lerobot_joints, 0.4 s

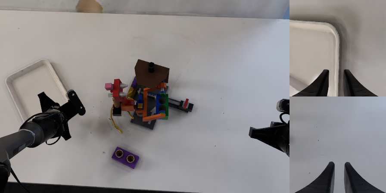R joints -11 49 -46 0 55 -1, 227 -317 249, 61 -8 -79, -10 -99 2, 12. L joints -16 91 -32 65 25 -18, 305 314 59, 45 31 -84, -68 -49 -55, 18. Camera -1 -14 873, 43 4 -90, 6 -100 -2
{"right_j1.pos": -10.8, "right_j2.pos": 48.9, "right_j3.pos": -45.8, "right_j4.pos": -0.3, "right_j5.pos": 54.6, "right_j6.pos": -0.7, "right_grip.pos": 12, "left_j1.pos": -16.1, "left_j2.pos": 90.7, "left_j3.pos": -32.2, "left_j4.pos": 64.6, "left_j5.pos": 24.7, "left_j6.pos": -17.8, "left_grip.pos": 18}

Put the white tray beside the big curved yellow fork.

{"right_j1.pos": -10.8, "right_j2.pos": 48.9, "right_j3.pos": -45.8, "right_j4.pos": -0.3, "right_j5.pos": 54.6, "right_j6.pos": -0.7, "right_grip.pos": 11, "left_j1.pos": -13.4, "left_j2.pos": 96.9, "left_j3.pos": -32.5, "left_j4.pos": 78.6, "left_j5.pos": 22.0, "left_j6.pos": -31.0, "left_grip.pos": 18}
